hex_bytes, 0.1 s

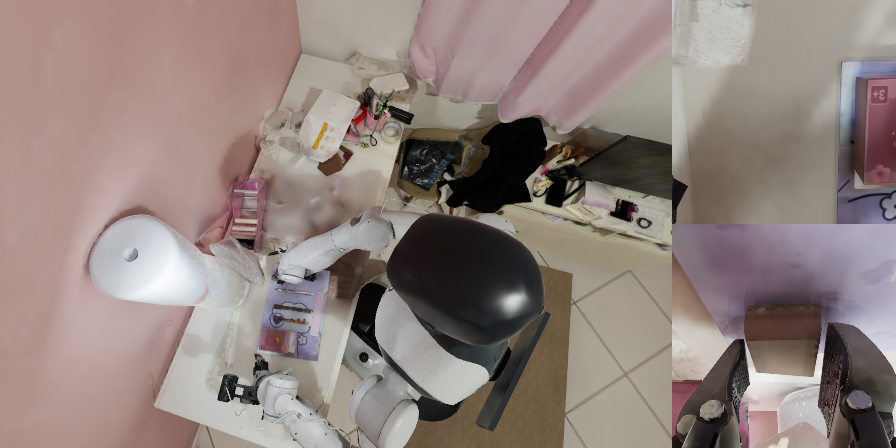R -220 1226 175, -34 94 5, -16 -1 -99, 39. L -270 1100 -185, -54 84 6, 14 2 99, 119. Camera 1249, 0 96 30, 100 0 0

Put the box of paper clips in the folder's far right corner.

7FE801791800800800AB7800800800800800800021
